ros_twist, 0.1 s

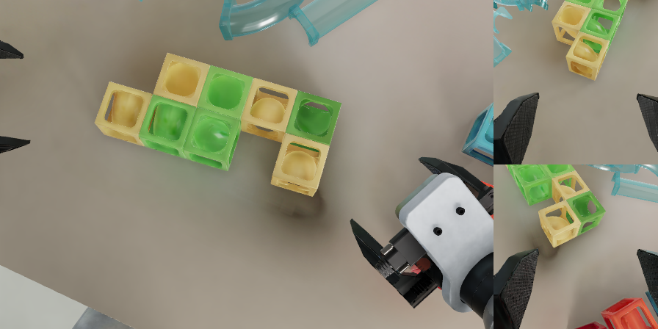R 254 -95 122, 41 67 -61, 89 -43 13, 73. L 210 241 108, 41 -62 -67, -86 -50 -6, 75. Camera 126 -17 678, 19 8 -98, 39 -92 0

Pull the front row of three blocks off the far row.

right_twist: {linear: {x: 0.087, y: 0.182, z: -0.043}, angular: {x: -0.41, y: 0.21, z: 0.69}}
right_gripper: {position: 0.067}
left_twist: {linear: {x: 0.055, y: -0.099, z: -0.040}, angular: {x: 0.44, y: 0.26, z: -0.50}}
left_gripper: {position: 0.067}
